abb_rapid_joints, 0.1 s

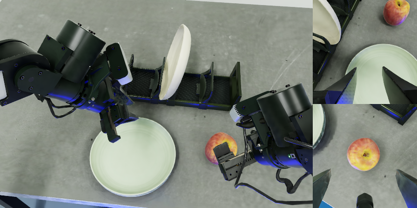R joints 35 64 47 -41 2 1, 237 -149 124, 41 26 -87, 54 -84 0, 88. L joints -34 77 60 -38 15 28, 265 76 167, 31 -52 -80, -90 -43 -8, 33. Camera -36 -19 623, 58 8 -81, 14 -99 0
T_ROB_R: MoveAbsJ [34.7,64.4,46.6,-41.2,1.5,1.2], vmax, fine, tool0;
T_ROB_R: g_MoveTo 87.7;
T_ROB_L: MoveAbsJ [-34.2,77.3,60.4,-38.1,14.6,27.9], vmax, fine, tool0;
T_ROB_L: g_MoveTo 33.0;

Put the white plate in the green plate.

T_ROB_R: g_MoveTo 87.8;
T_ROB_L: MoveAbsJ [-29.9,84.5,66.7,-33.5,22.4,15.2], vmax, fine, tool0;
T_ROB_L: g_MoveTo 33.4;
